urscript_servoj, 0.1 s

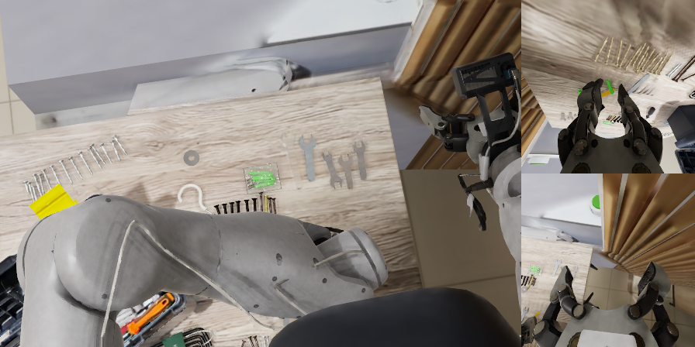R joints -88 -78 93 -125 -77 -3 63, 463 -256 177, 81 10 -57, 14 -99 3, 121. L joints -8 -96 38 -94 51 -41 -32, 253 -35 23, 0 0 -100, -36 93 0, 24. Camera 170 63 1244, 21 -3 -98, -16 -99 0
servoj([-1.5390, -1.3621, 1.6318, -2.1878, -1.3471, -0.0574, 1.1010]) # right
rq_move(0) # right
servoj([-0.1471, -1.6696, 0.6652, -1.6360, 0.8859, -0.7190, -0.5672]) # left
rq_move(205) # left

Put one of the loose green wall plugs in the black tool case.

servoj([-0.1328, -1.6745, 0.6744, -1.6212, 0.9013, -0.7139, -0.5593]) # left
rq_move(203) # left
